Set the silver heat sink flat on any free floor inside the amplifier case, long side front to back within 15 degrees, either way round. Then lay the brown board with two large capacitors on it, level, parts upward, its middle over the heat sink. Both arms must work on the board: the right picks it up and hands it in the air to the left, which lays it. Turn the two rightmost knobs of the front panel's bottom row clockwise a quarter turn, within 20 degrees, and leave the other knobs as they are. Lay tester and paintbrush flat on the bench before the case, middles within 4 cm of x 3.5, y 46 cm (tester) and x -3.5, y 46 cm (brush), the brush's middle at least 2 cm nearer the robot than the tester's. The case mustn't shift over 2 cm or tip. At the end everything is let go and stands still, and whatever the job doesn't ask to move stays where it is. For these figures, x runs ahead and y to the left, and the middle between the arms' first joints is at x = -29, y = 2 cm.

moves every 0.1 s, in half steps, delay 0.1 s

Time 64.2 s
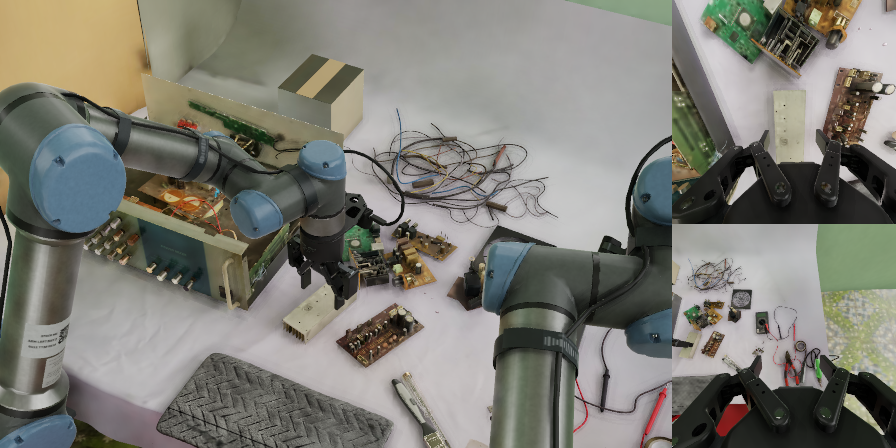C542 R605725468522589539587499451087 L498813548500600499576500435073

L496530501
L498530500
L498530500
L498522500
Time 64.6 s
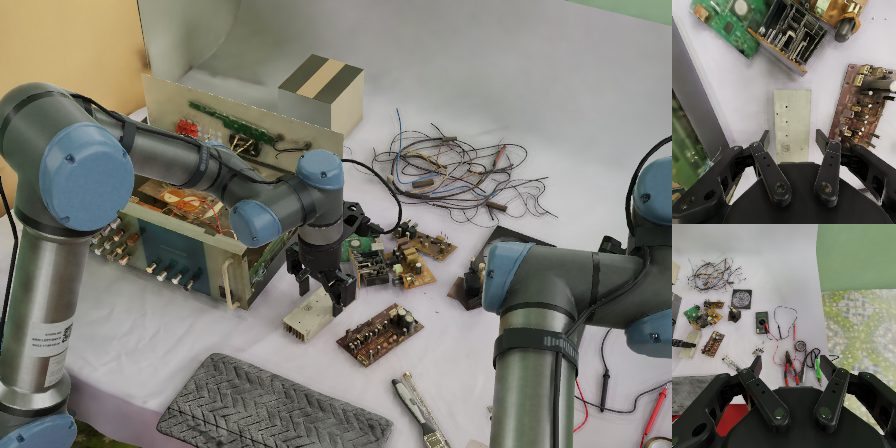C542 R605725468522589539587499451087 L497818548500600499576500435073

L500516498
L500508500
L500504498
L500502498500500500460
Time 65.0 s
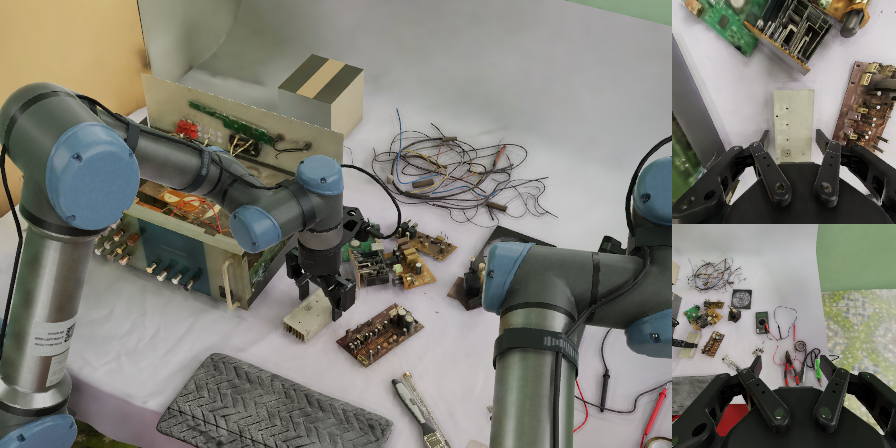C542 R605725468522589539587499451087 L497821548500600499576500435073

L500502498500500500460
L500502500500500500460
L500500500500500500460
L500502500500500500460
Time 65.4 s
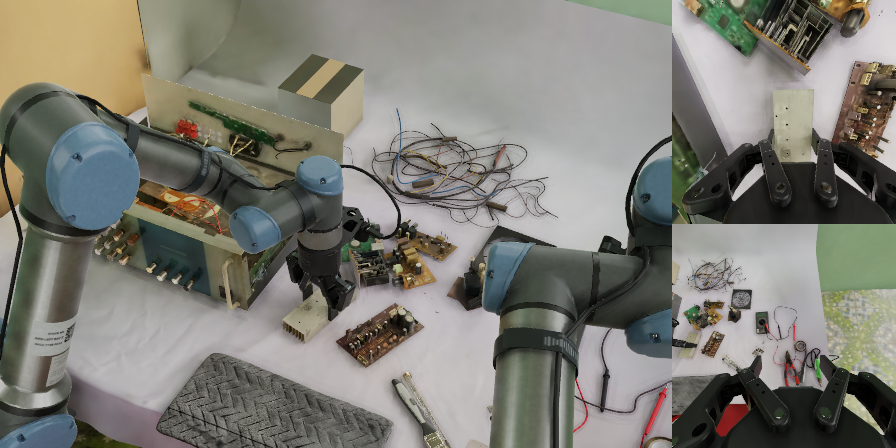C542 R605725468522589539587499451087 L497821548500600500576500435055

L500500498500500500460
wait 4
L506474497
L514446498
L523404505
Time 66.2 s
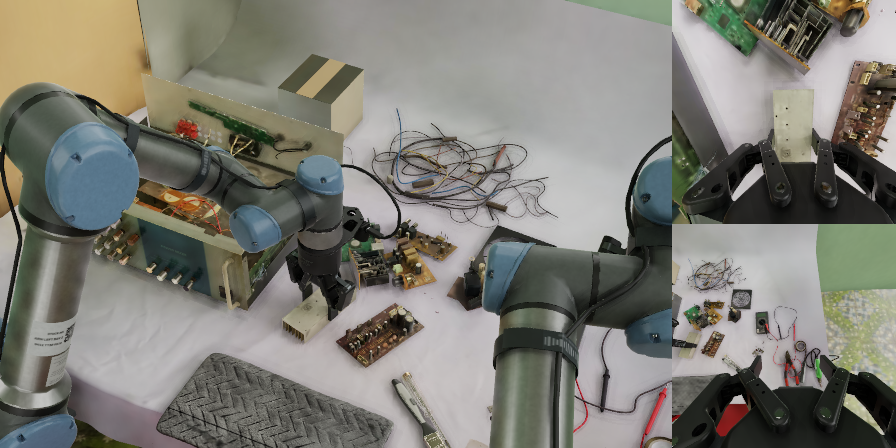C542 R605725468522589539587499451087 L497819548500600499576500435055

L524386511
L507380533502496498490
L489386552502492500490
L469402577500486500490
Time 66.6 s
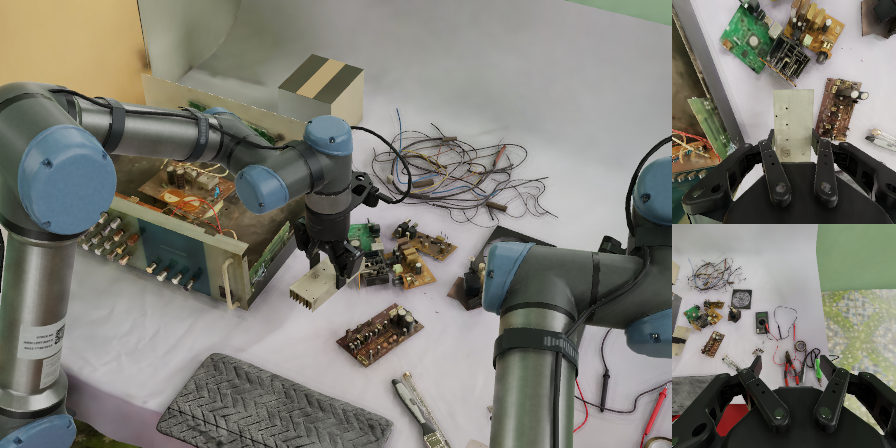C542 R605725468522589539587499451087 L499800551500600499577500436055

L460414589500486500490
L451424596500484498490
L451422594502486498490
L451422594500486500490
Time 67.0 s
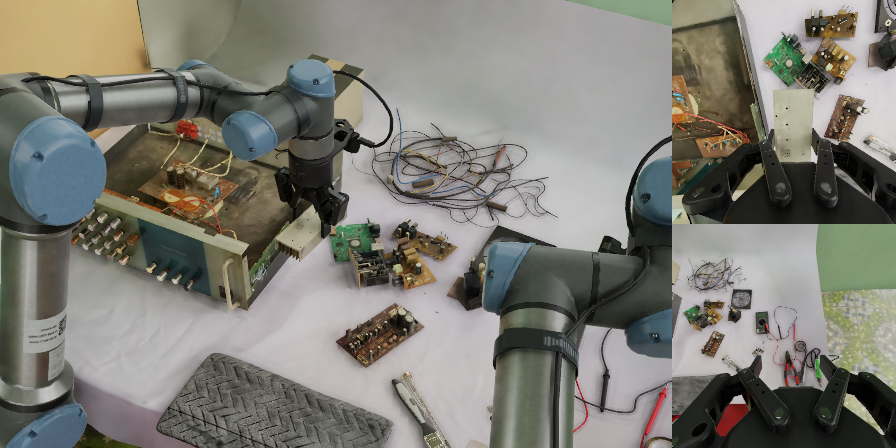C542 R605725468522589539587499451087 L492785567500600499582500443055

L451424594500486500490
L453428592500486500490
L454434588502486500490
L473456552502492500490
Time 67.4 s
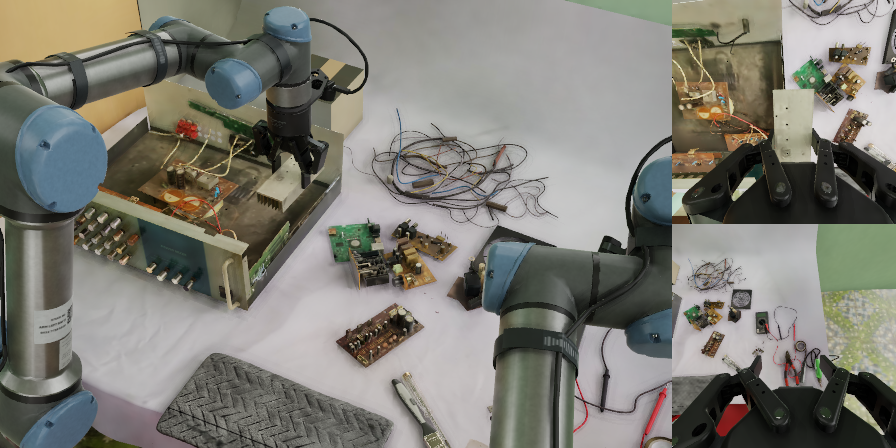C542 R605725468522589539587499451087 L483772584500600499587500450055

L487482522
hold
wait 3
L498522516
L485580553
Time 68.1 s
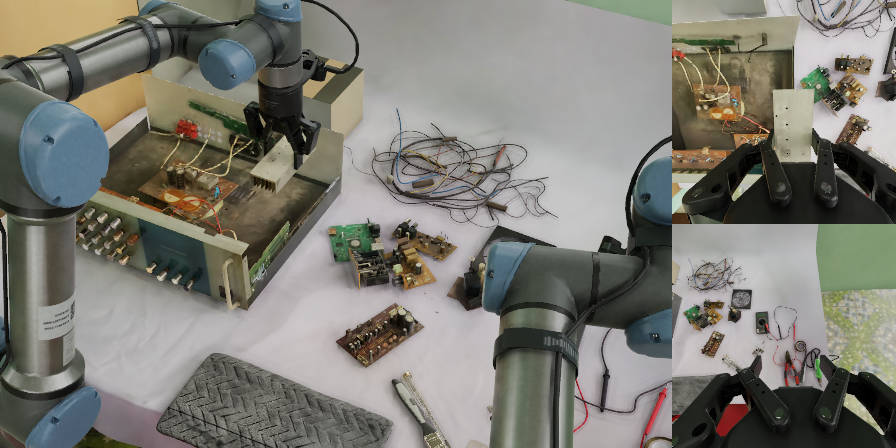C542 R605725468522589539587499451087 L481768589500600500588500453055

L467654594
L447700609
L439696596
L450640562
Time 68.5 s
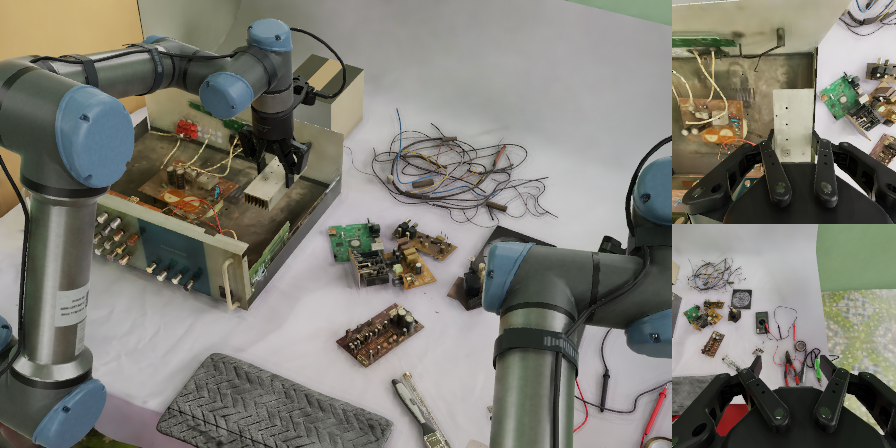C542 R605725468522589539587499451087 L474795604500600500588500453055

L474568528
L493518507
hold
hold
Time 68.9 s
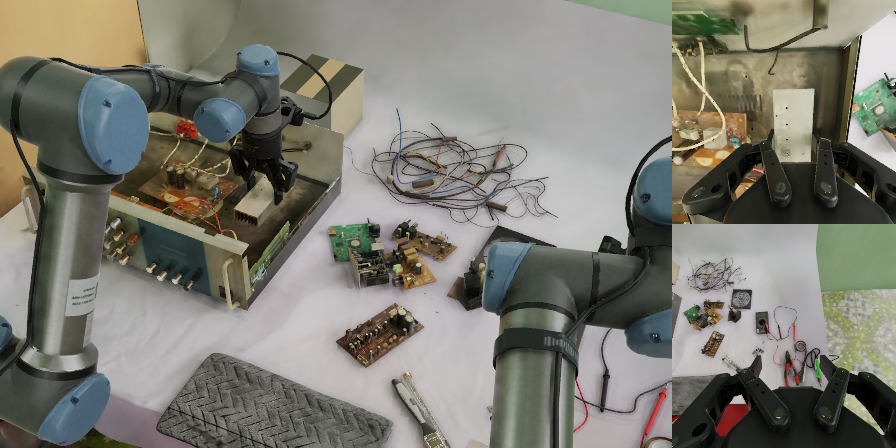C542 R605725468522589539587499451087 L470807610500600500588500453055

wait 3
L500512500
L500524500
L500532498
L500520500
L500522500
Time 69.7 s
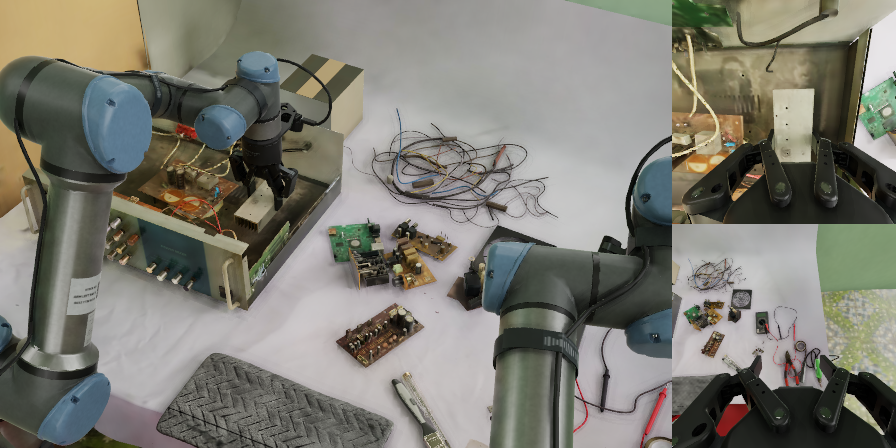C542 R605725468522589539587499451087 L469811610500600500588500453055

L500524500
L500532500
L500520500
L500514500
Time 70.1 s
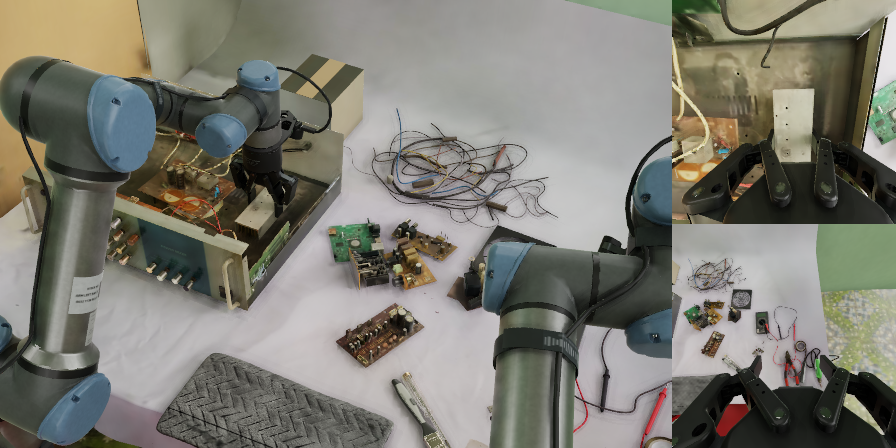C542 R605725468522589539587499451087 L469816610500600500588500453055

L500506500
L500506500
hold
L500500500500500500518
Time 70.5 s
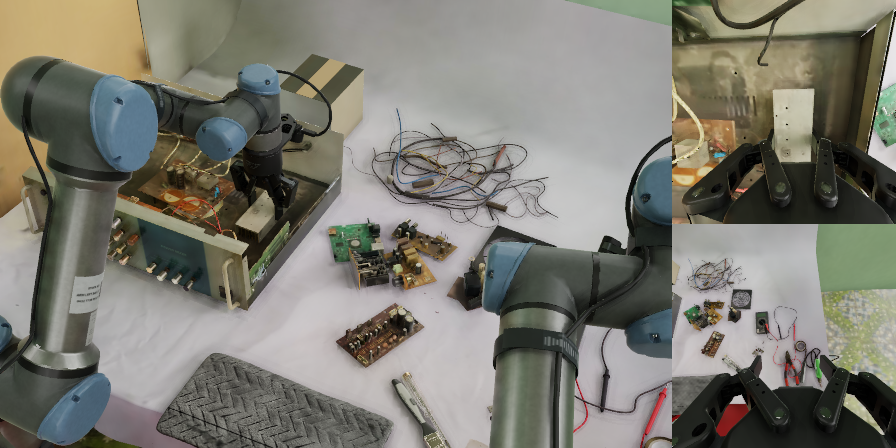C542 R605725468522589539587499451087 L469817610500600500588500453055

L500500500500500500518
L500500500500500500518
L500500500500500500513
L500472500
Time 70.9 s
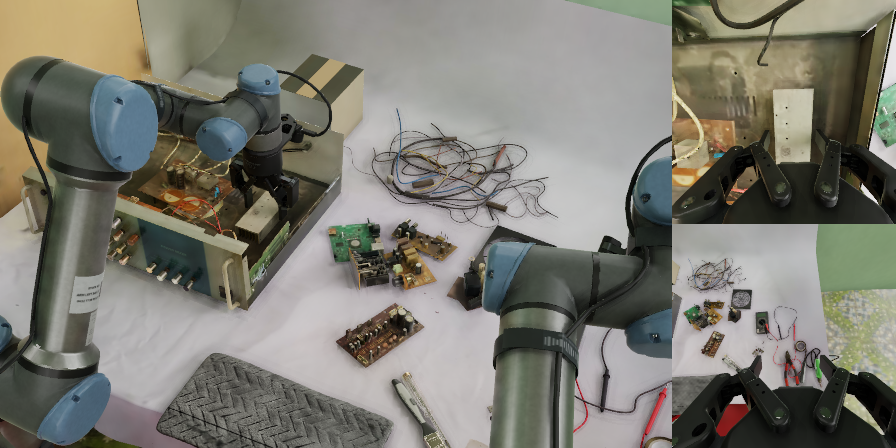C542 R605725468522589539587499451087 L469817610500600500588500453073

L500446500
L502406498500502498500
L505390495502504498500
L514384484505516493515
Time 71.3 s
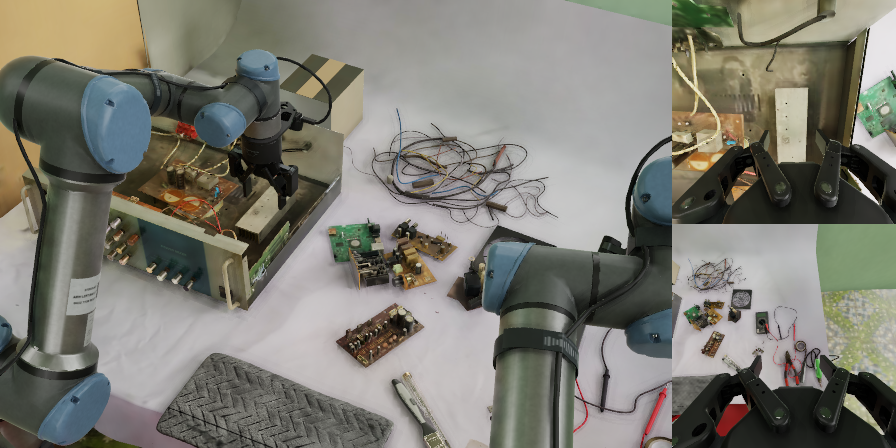C542 R605725468522589539587499451087 L469810610500600499588500452073

L520392473508524489515
L528414459510534484515
L530436455510536484500
L532450453512538486500
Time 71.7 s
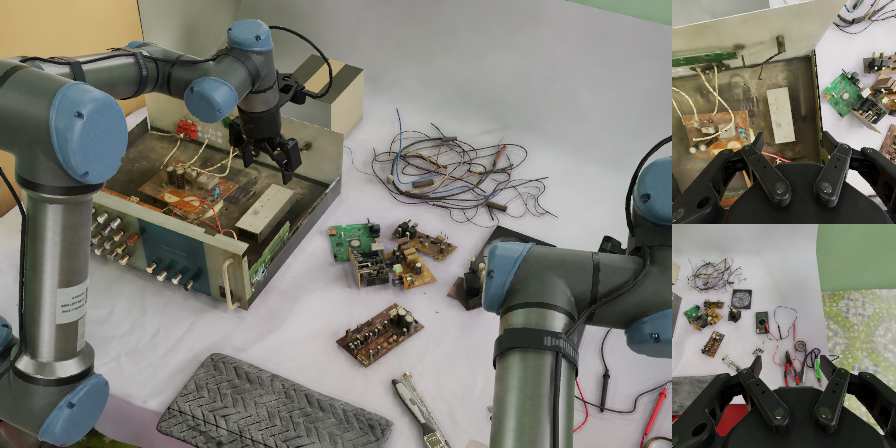C542 R605725468522589539587499451087 L473790605508600503579496439088

L530452453512538484500
L530452453512538484500
L532452453510538484500
L532450453510538484500
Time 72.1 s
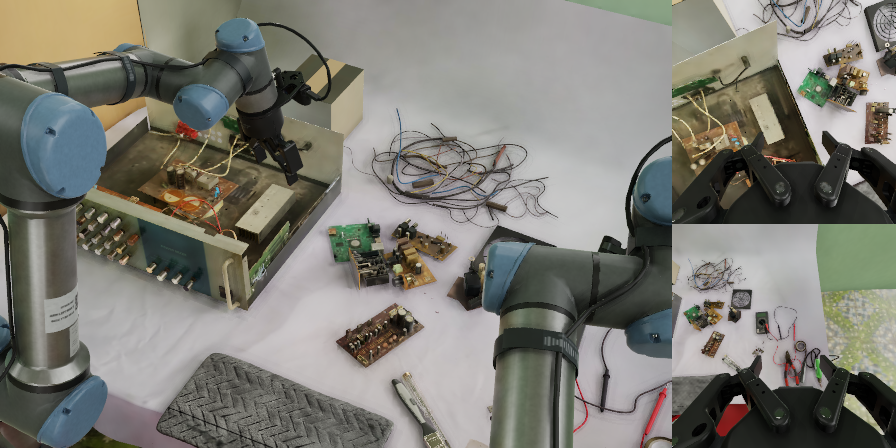C542 R605725468522589539587499451087 L478783597517598507564494423088

L532450453512538484500
L530452453512538484500
L532452453512538484500
L530452453510538484500
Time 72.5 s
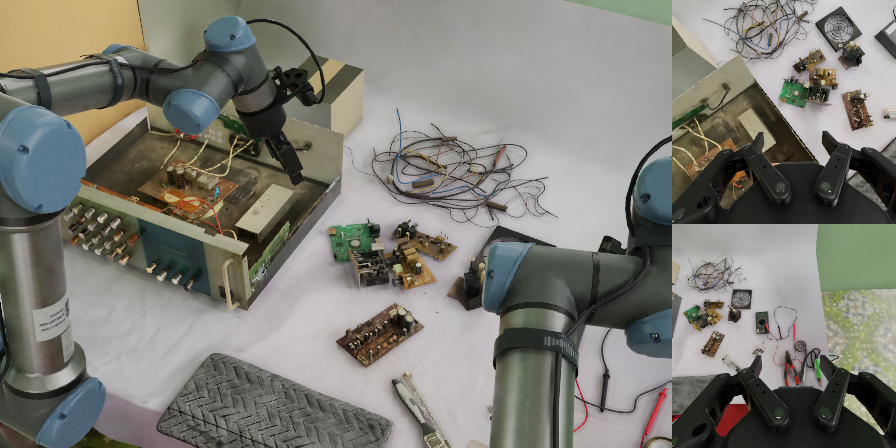C542 R605725468522589539587499451087 L483774589529595508543495410088

L532452453512538484500
L530454453510536486500
L528456456510534486500
L516472471507520491500
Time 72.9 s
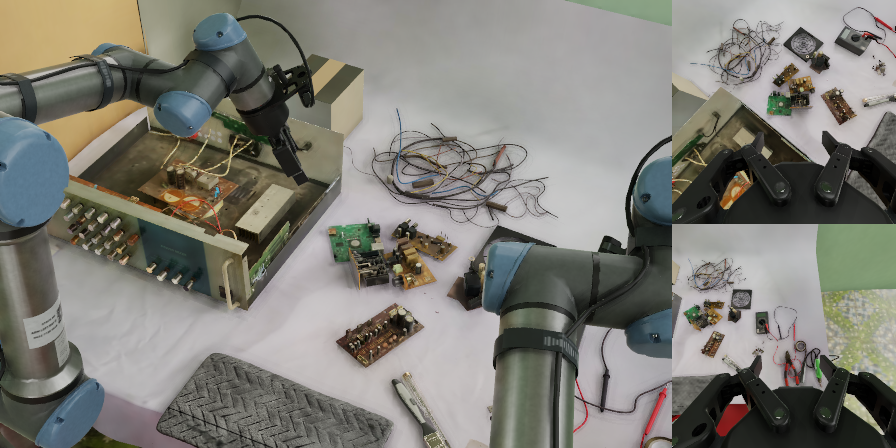C542 R605725468522589539587499451087 L489766581539592506520498402088

L506486487503508495500
hold
hold
hold
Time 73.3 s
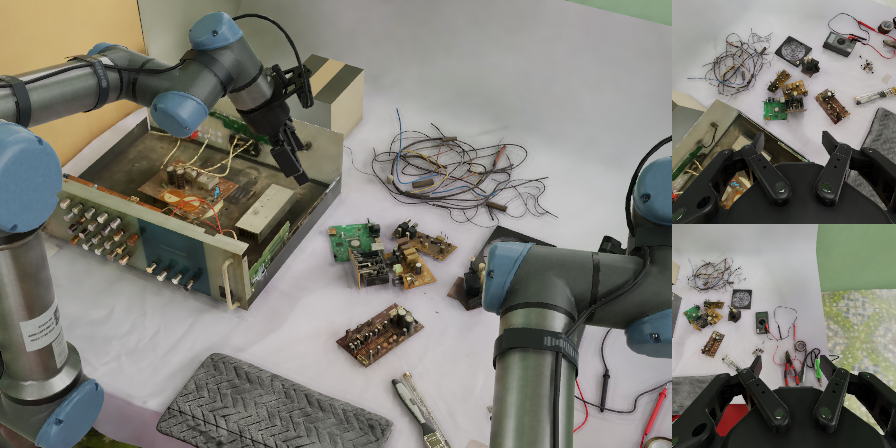C542 R605725468522589539587499451087 L490763577543590505512500401088

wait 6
R497504510
R487514536497502507500
R471532577494504513500
R450552616489506522500
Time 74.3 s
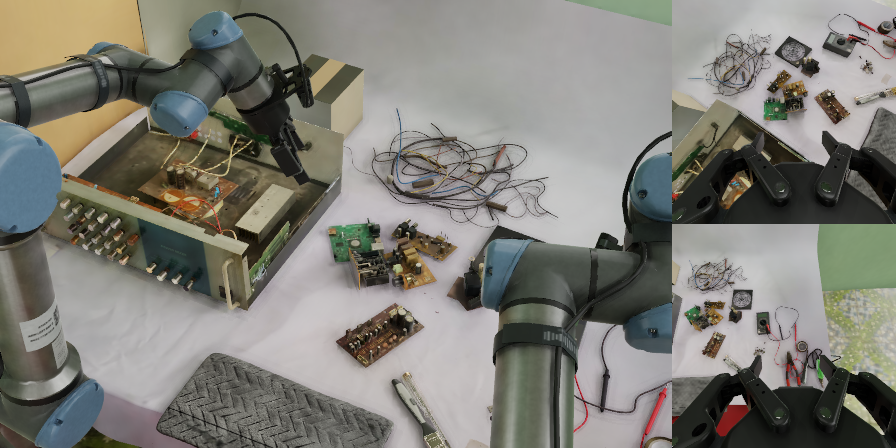C542 R604727472521590538587500451087 L491763577543590505512500401088

R428572646485508524500
R409594665480512529500
R388618674476514530500
R369642673474516528500
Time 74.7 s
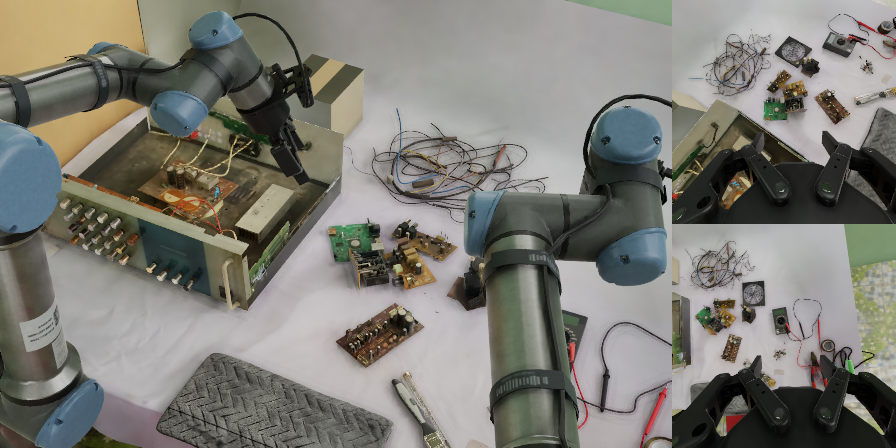C542 R590741498508596527583509445087 L491763577543590505512500401088

R354662661471518524500
R345676642469520523500
R344684620466520519500
R348682593468518515500
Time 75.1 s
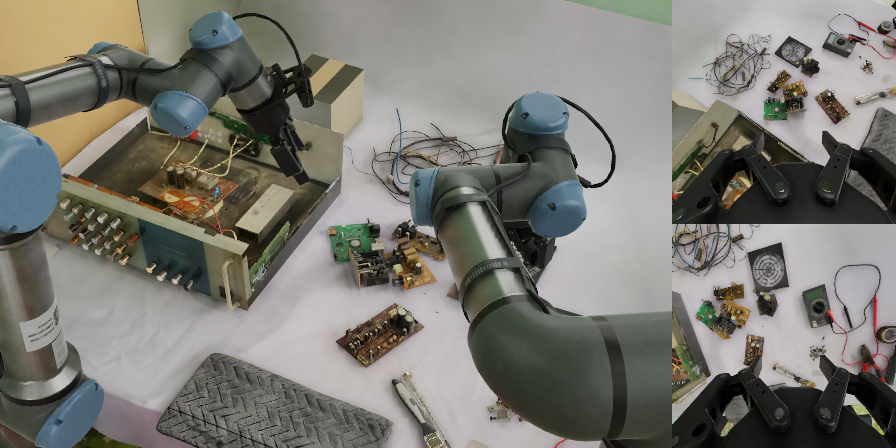C542 R564770526494599509574510434087 L491763577543590505512500401088

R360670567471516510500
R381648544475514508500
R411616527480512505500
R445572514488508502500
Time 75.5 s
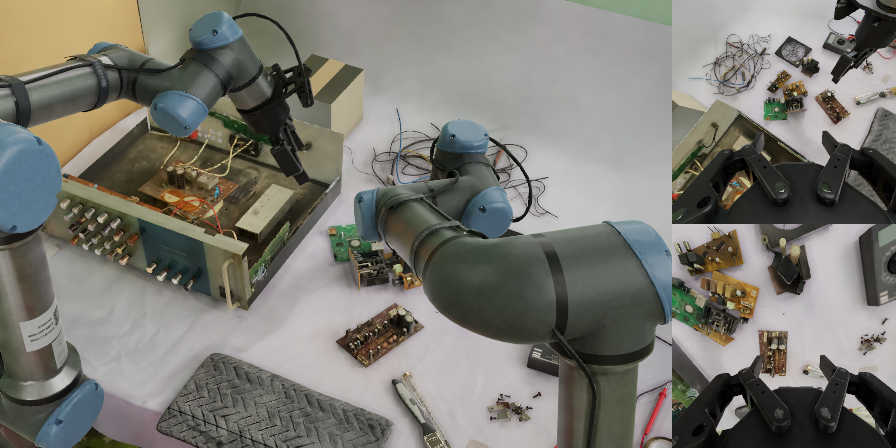C542 R540800538487599492567502426087 L491763577543590505512500401088

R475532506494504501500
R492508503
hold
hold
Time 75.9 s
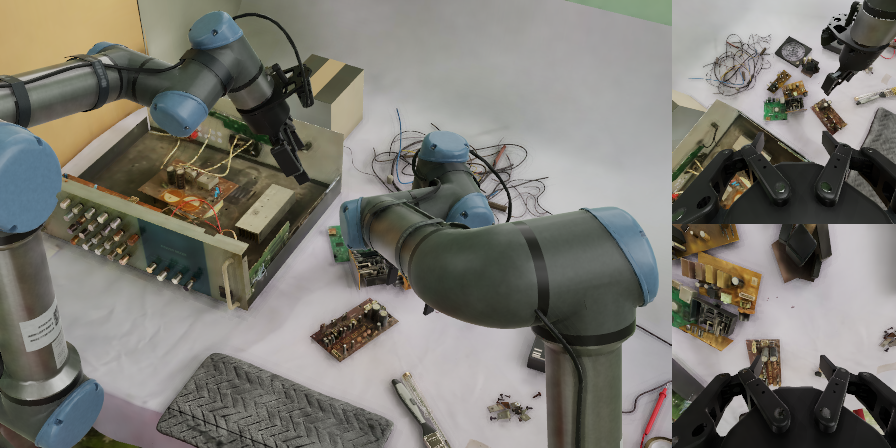C542 R534807539486598488565500424087 L491763577543590505512500401088

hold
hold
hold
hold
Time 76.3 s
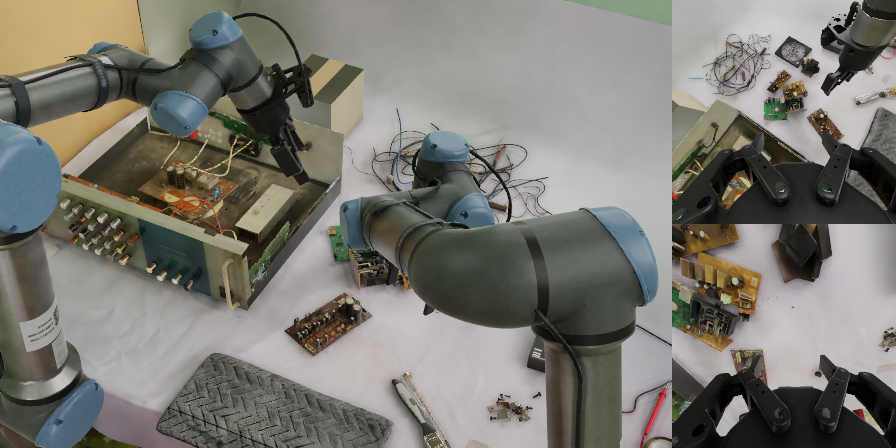C542 R535807539486598488565500424087 L491763577543590505512500401088

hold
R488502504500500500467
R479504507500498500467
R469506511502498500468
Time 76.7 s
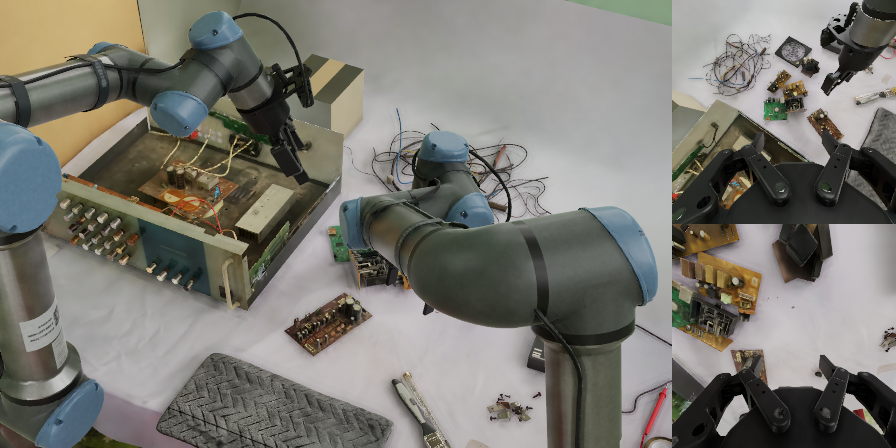C542 R534807540487598488565500424079 L491763577543590505512500401088

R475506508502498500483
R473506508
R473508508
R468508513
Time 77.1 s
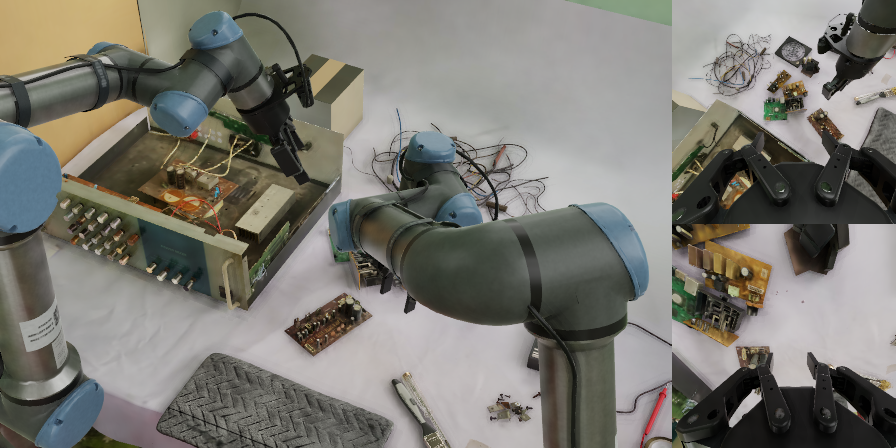C542 R529808541487598488566500425054 L491763577543590505512500401088

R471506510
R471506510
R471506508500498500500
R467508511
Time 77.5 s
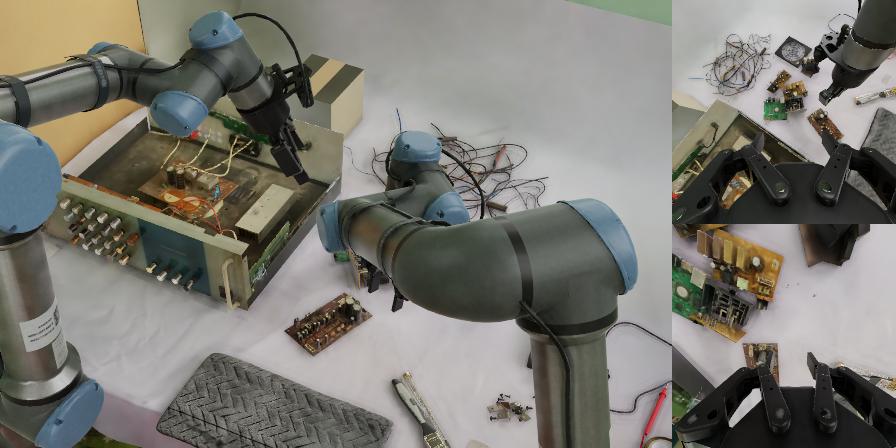C542 R524809543487598488566500425054 L491763577543590505512500401088

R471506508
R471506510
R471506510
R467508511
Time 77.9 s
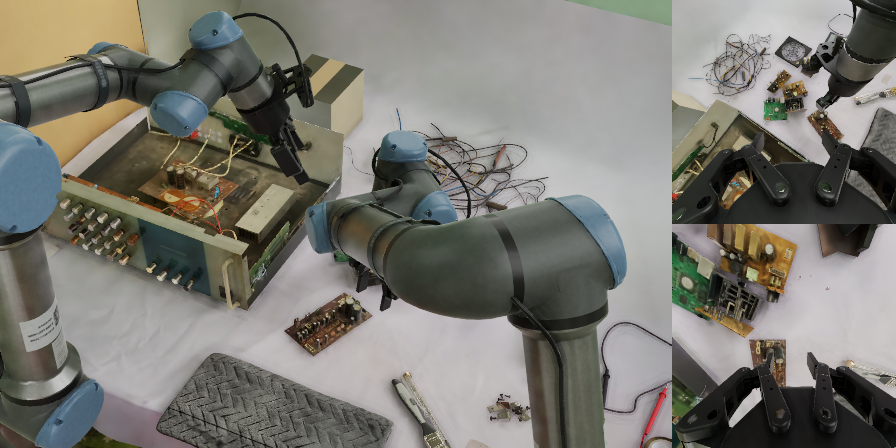C542 R519810545487598488566500425054 L491763577543590505512500401088

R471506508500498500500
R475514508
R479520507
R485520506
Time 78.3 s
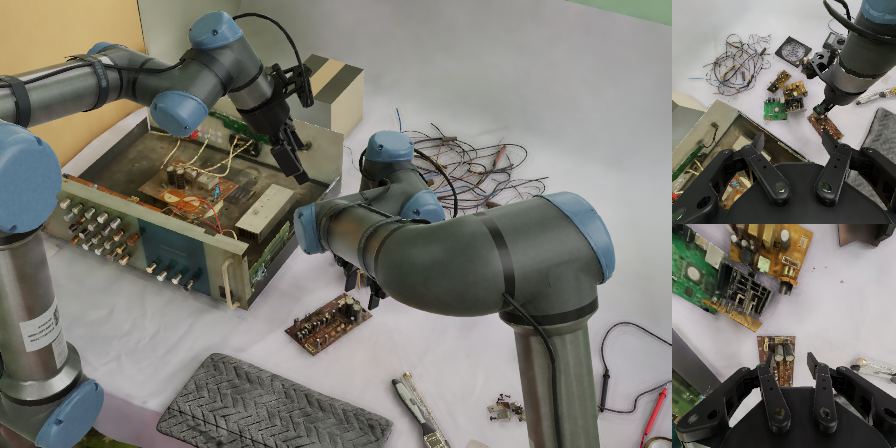C542 R514812546487598488567500426054 L491763577543590505512500401088

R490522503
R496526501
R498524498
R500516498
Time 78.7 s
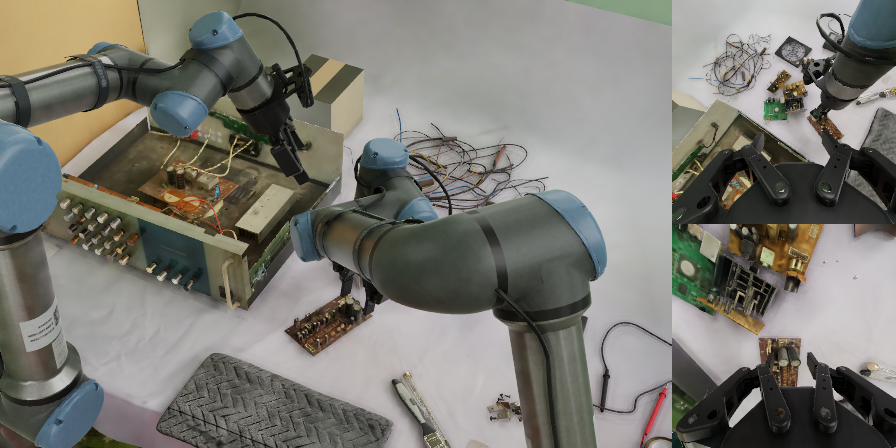C542 R512817547487598488567500426054 L491763577543590505512500401088

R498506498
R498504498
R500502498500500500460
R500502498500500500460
